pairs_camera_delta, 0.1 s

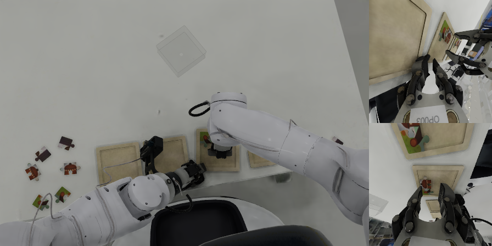R 88 48 1396, -1 23 97, -1 97 -23, 41. L 40 114 1390, 59 -22 78, 58 -56 -59, 6. Camera 1392, 0 -24 -97

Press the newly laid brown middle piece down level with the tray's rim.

R: position x=-2 y=+8 z=+0 rotation rx=-0.2 ry=+0.0 rz=-0.1 | L: position x=-2 y=+2 z=+2 rotation rx=-0.3 ry=-0.3 rz=+0.0 grip=+2
